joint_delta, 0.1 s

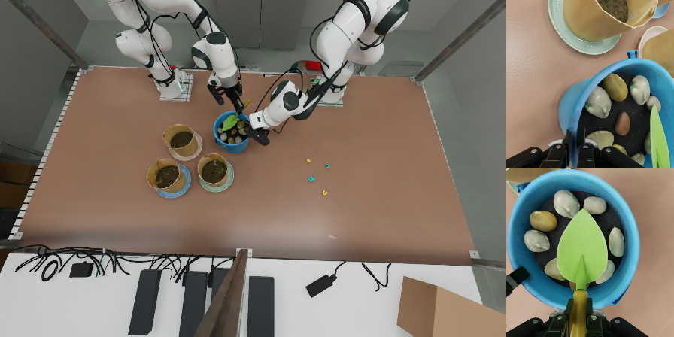R joints 14 -4 44 -134 0 145 117, 297 -49 232, 16 17 -97, -83 -51 -22, 17. L joints -24 19 -24 -118 -27 149 -1, 407 6 176, -5 -45 -89, -38 -82 44, 11. Camera 875 27 1047, -31 0 -95, -3 100 1

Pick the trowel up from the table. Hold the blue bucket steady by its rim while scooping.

R499539501492478543517483 L500500500499500497500490
